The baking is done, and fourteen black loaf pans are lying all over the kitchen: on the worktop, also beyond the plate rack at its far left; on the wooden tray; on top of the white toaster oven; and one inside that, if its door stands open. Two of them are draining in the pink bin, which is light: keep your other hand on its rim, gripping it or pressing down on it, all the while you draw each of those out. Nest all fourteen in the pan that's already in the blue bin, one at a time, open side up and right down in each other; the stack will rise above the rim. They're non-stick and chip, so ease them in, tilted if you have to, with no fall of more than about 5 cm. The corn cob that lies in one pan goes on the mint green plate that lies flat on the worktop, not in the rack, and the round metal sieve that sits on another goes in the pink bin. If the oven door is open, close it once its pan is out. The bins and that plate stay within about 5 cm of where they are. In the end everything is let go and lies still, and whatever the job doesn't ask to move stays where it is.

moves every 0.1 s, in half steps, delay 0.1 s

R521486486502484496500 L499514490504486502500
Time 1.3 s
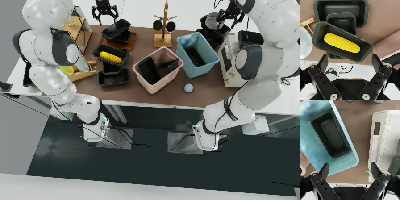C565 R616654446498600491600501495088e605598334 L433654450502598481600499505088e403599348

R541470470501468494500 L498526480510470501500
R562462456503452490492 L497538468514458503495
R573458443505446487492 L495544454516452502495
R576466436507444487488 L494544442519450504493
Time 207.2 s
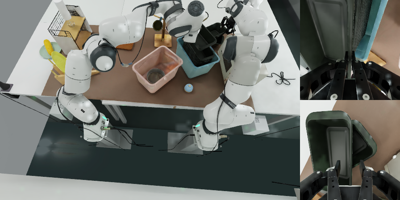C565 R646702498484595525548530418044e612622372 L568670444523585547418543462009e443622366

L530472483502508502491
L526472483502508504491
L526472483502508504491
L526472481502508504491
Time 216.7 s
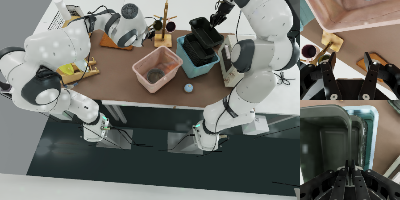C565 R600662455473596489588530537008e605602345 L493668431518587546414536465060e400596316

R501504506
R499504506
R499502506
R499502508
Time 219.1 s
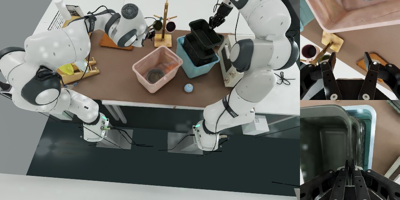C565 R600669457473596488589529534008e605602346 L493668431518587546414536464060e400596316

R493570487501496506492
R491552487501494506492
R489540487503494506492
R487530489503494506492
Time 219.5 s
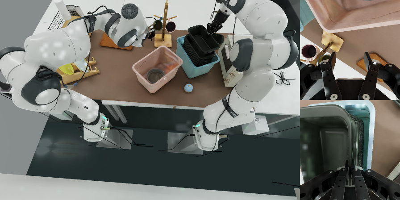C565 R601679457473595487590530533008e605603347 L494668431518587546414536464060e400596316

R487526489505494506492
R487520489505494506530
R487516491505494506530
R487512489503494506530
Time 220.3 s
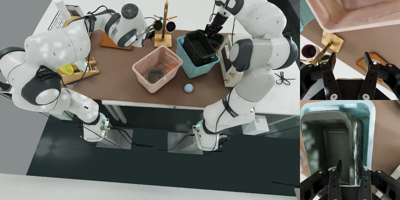C565 R601681457473596488590529534038e605603347 L493668431518587546414536464060e400596316

R524434522510474497500
R540454538513462491500
R553480553517454484500
R559510565519450484500
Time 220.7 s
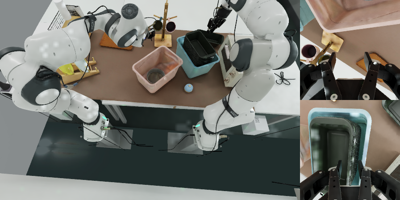C565 R604671461477597492586524545038e605603348 L493668431518587546414536464060e400596316

R561528572519448484500
R562544576523448484505
R562552574523450486505
R555562565523454488506
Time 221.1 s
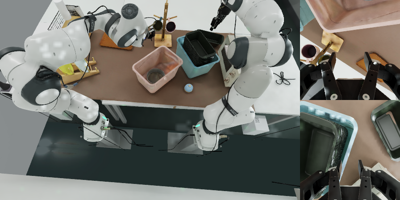C565 R612674472486599499574511566041e605606353 L493668431518587546414536464060e400596316

R550570557521456490500
R545578548519460492500
R540588538517464492500
R535592531516466494500
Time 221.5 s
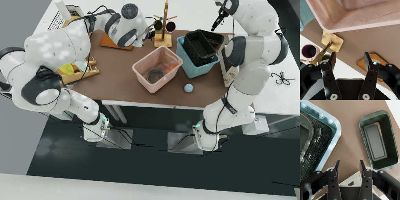C565 R619683483491599508560499580044e606609358 L493668431518587546414536464060e400596316

R531594527516468496500
R527594526514468497500
R524594524514470499500
R513568513510478501500
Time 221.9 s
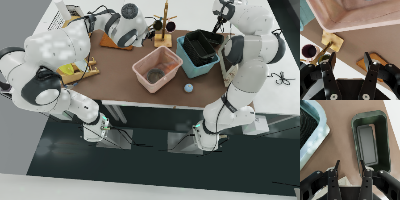C565 R624696489493599514548491587044e608612361 L493668431518587546414536464060e400596316

R509564511510480503500
R503558510509482505500
R501556510509482507500
R496544504507486507500
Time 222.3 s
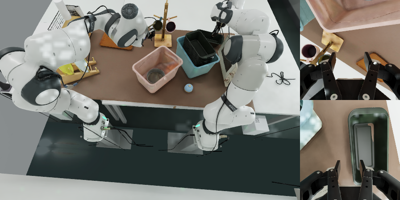C565 R627705492494598517541487590044e609614365 L493668431518587546414536464060e400596316

R496540504507490507500
R492536503507492507500
R490534501507492507500
R490534499505492508500
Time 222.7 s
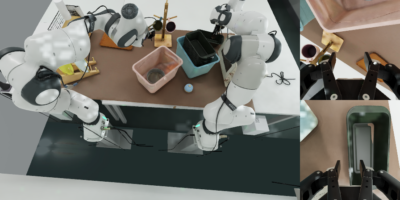C565 R628710494494598519538485591044e609616367 L493668431518587546414536464060e400596316

R492532497505492508500
R492530497505492508500
R494530499505492510500
R492528499505492510500
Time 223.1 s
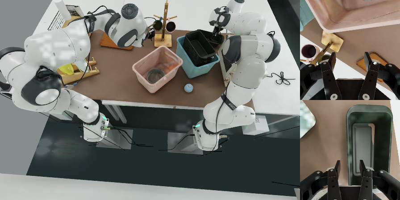C565 R628713495494598520536484592044e610617368 L493668431518587546414536464060e400596316

R492524497505494508500
R491518495503494508500
R489512493503494508500
R491510493503494508500
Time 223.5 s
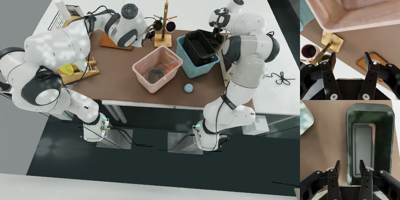C565 R629715495493598520535484592044e610618369 L493668431518587546414536464060e400596316

R491508493503496508500
R491508493503496508500
R493508493503496506500
R495506492
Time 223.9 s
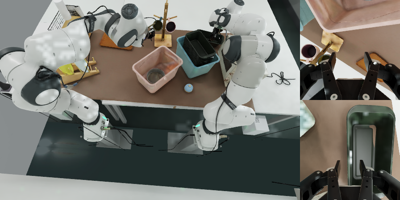C565 R628716495491597520534484593044e611618369 L493668431518587546414536464060e400596316

R495502494
R495498494
R498494496
R498494496
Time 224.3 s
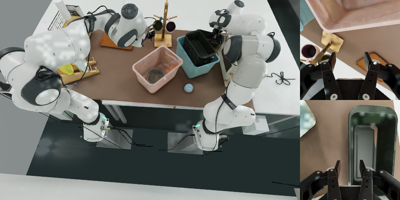C565 R627717495489597521534484593044e611618368 L493668431518587546414536464060e400596316

R500494496
R500494496
R500496496
hold
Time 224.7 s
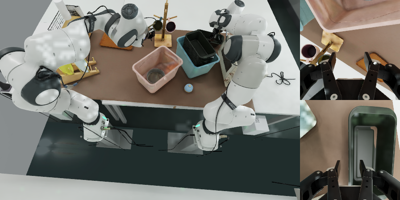C565 R627716495489597521534483593044e611618368 L493668431518587546414536464060e400596316

hold
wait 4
R499520506
R497538510
R495554515
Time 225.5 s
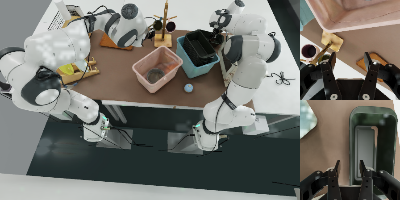C565 R627717494489597521534484593044e611618368 L493668431518587546414536464060e400596316

R494564521
R494568525
R495566527
R496548524502500500492
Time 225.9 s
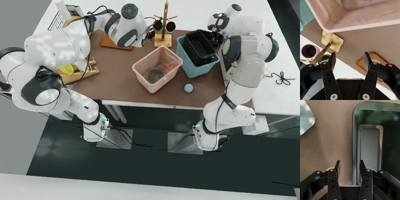C565 R627724494489597520534485593044e611620370 L493668431518587546414536464060e400596316

R496530524502498500492
R498514522502498500492
R498506522
R498506522502500500464
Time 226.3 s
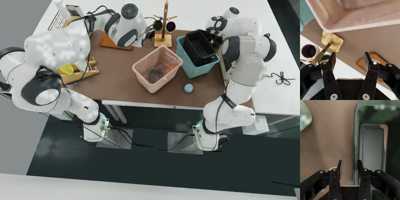C565 R626729495489597520533485593036e611622372 L493668431518587546414536464060e400596316

R498506522502500500464
R498508522502500500466
R498510516500500500483
R499516508498500500489
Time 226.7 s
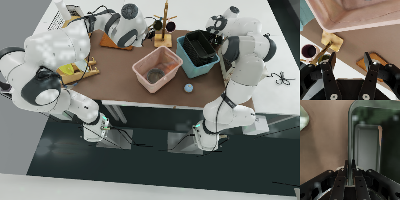C565 R626727497489597522533483593011e612622373 L493668431518587546414536464060e400596316

R498518502498500500489
R498492496498500500490
R499466492
R497438490
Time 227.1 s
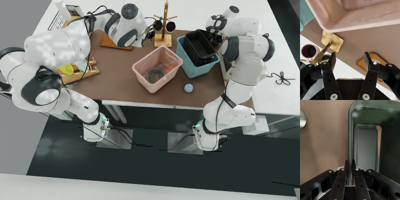C565 R626727499489597522533482593010e611623373 L493668431518587546414536464060e400596316

R497414486
R494396478496504500491
R493382475498506500491
R493374471498508498491
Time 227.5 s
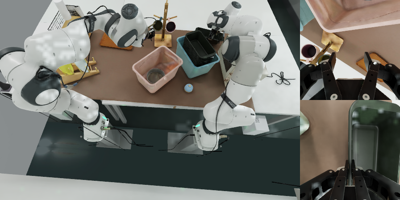C565 R625717499488597522532483593009e611620371 L493668431518587546414536464060e400596316

R492374465498512498491
R492376461498512496491
R494380458497514494491
R496384456497514494491
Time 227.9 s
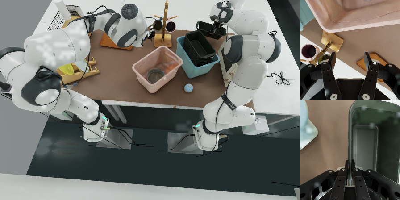C565 R622702498487596523535483592009e610615365 L493668431518587546414536464060e400596316

R497386454497516492491
R499386452497516490491
R501388450497518490491
R497390446497520490491
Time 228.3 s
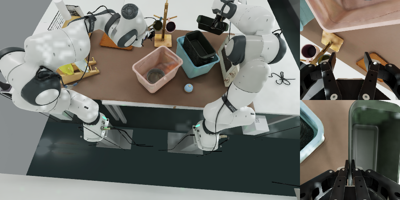C565 R618689495487596524539483590009e608611360 L493668431518587546414536464060e400596316

R494392440497522488492
R487400433499524488491
R481406426499526488491
R476416416499530488491
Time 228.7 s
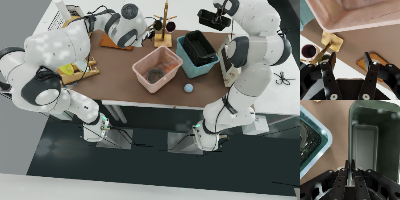C565 R613674491490596526547482587009e606606353 L493668431518587546414536464060e400596316

R475426406499532488491
R472436398501534488491
R469442394501536490492
R465452389503536490491
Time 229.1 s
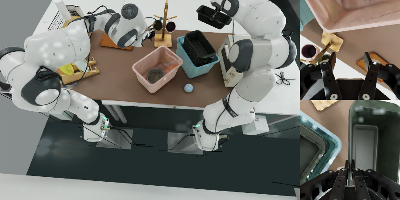C565 R606666484494596527556481581009e604602345 L493668431518587546414536464060e400596316

R463460387503538488491
R461472387503538488491
R461480387505538487492
R463484389505538487491
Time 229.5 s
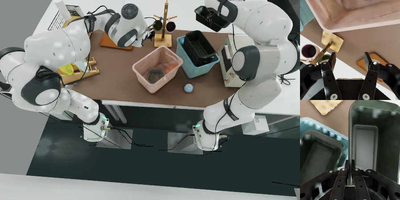C565 R595661472500596528569480569009e602598333 L493668431518587546414536464060e400596316

R465486391505538485492
R465486393507538485491
R467486393507538485492
R472486396507536485492
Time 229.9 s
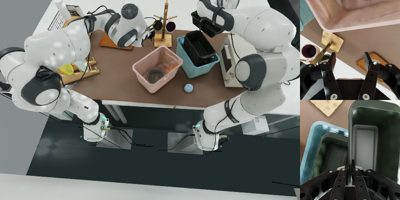C565 R586661462506596528578478559009e601596325 L493668431518587546414536464060e400596316

R483486405507534485492
R492486416507530485492
R510486437507522485492
R515486446507520485492
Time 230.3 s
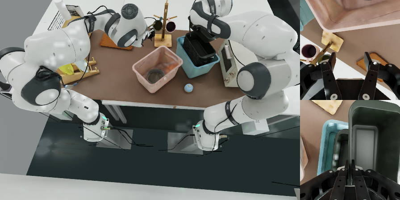C565 R577661452511596527585477548009e600595318 L493668431518587546414536464060e400596316

R519486452507518487492
R518486454507518487491
R518484456507518485492
R520484456507516485492
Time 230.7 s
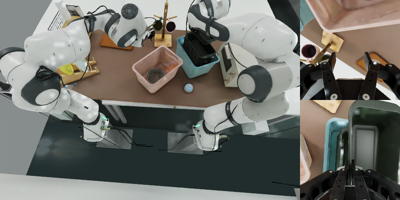C565 R575662449513596526587477544009e599595316 L493668431518587546414536464060e400596316

R520482458507516485492
R522482458507514485492
R522482458507514485491
R527482463507512487492
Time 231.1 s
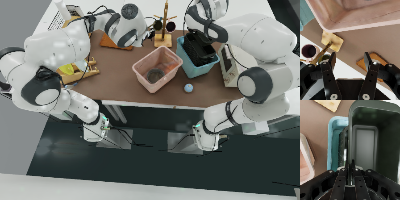C565 R572662446514596525588476541009e599595315 L493668431518587546414536464060e400596316

R531482467509512487492
R535484472509510487492
R535484472509510487492
R536484474509510487491
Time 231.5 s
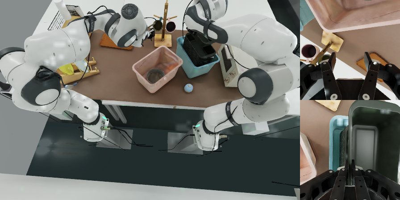C565 R572662445515596525589476539009e599595314 L493668431518587546414536464060e400596316

R534484475509508487492
R528484477507506489492
R520486482505504491492
R511490489504502496492
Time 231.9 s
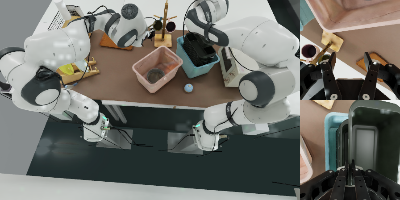C565 R575660443520594527589471536009e599595311 L493668431518587546414536464060e400596316

R504496498
hold
R499502506
R497502508
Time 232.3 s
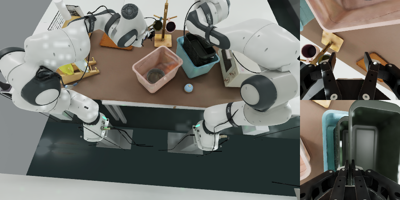C565 R576659441521594528589469535009e599595309 L493668431518587546414536464060e400596316

R497502508
R497502508
R497502508
R497502508
R497502508
R497500508
R497498508
R497496506
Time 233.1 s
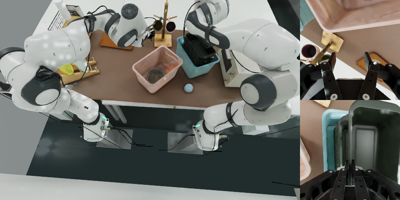C565 R576660441521594527589470535009e599595309 L493668431518587546414536464060e400596316

R499494506
R498496504
hold
hold
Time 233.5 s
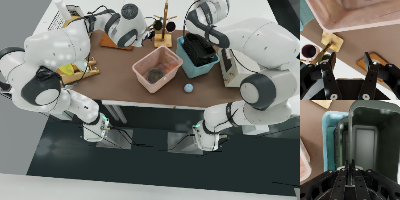C565 R576659442521594528589470535009e599595310 L493668431518587546414536464060e400596316

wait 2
R500526498
R500552496
R500574496
R501586492
R503580490
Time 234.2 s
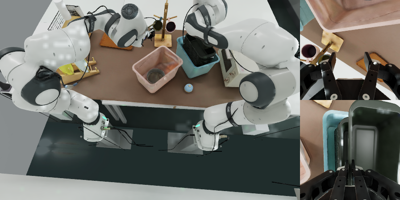C565 R575665443521594527589470536009e599595311 L493668431518587546414536464060e400596316

R503570488
R503552488
R503542488
R503532488
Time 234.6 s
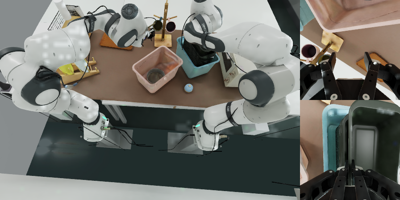C565 R575676443521594527588470536009e599595313 L493668431518587546414536464060e400596316

R503528490
R503520490502502498530
R503516492502502498530
R503512492502502498530
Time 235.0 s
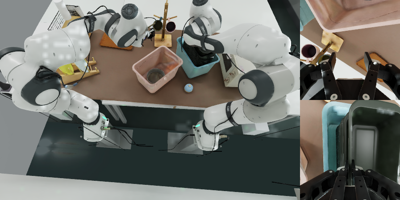C565 R575678443521594527588470536015e599595313 L493668431518587546414536464060e400596316

R503514492500502500517
R501492486500502500505
R498470482
R496446476500502500507
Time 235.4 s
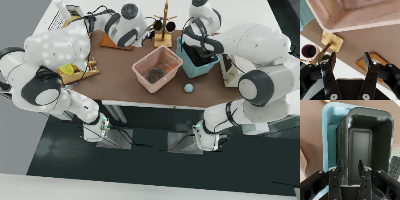C565 R575677443522594528588469536039e599595313 L493668431518587546414536464060e400596316

R497430466498502500506
R497422450498502500513
R498424438496500500508
R498434422496500502516
